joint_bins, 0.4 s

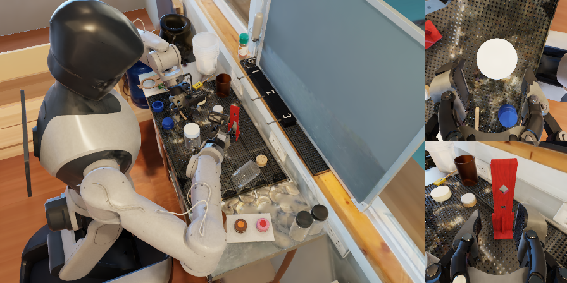R joints 4 -39 -22 -120 -6 22 -14, 455 7 135, 66 75 -12, 75 -66 -3, 45. L joints -4 -27 -10 -129 -3 -10 -58, 323 74 136, 14 -56 -82, -97 -26 1, 69. Camera 106 -749 1082, 22 58 -78, 93 -36 0

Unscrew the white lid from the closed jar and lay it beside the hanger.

155 120 141 104 168 166 193 119 163 174 136 107 168 112 213 149
